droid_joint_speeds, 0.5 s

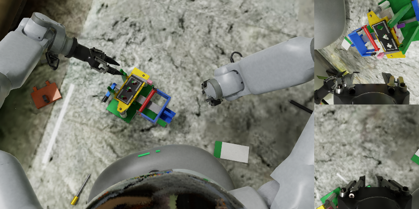R joints 51 53 -131 114 -135 25 8, 358 -241 235, 15 3 -99, -96 -22 -15, 23. L joints -19 -65 95 -43 97 -13 -75, 506 57 304, -32 -74 -59, 80 12 -59, 66. Camera 115 -5 1261, 24 -5 -97, -20 -98 0

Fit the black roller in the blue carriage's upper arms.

[0.15, -0.17, -0.24, -0.02, -0.01, -0.09, 0.03, 0.76, 0.00, 0.00, 0.00, 0.00, 0.00, 0.00, 0.00, 0.32]
